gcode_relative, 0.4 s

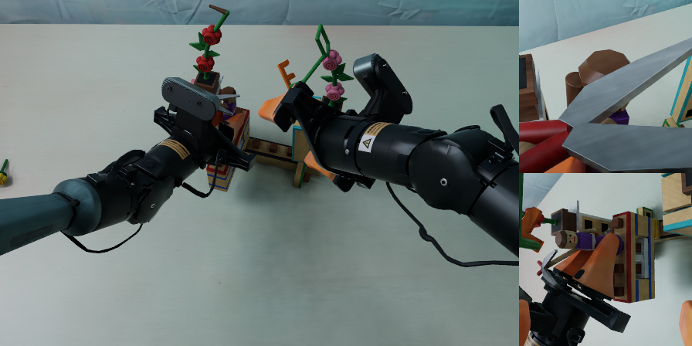R 299 -65 242, 56 53 -63, -23 -63 -74, 97. L 393 22 147, 77 -50 -39, -54 -84 2, 24. Camera -11 -3 706, 48 -3 -88, -2 -100 2

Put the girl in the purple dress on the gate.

T1 G91 G1 X0.0 Y0.0 Z0.0 A0.0 B0.0 C0.0 S98.0
T2 G91 G1 X0.1 Y1.9 Z-1.5 A0.0 B0.0 C0.0 S0.0
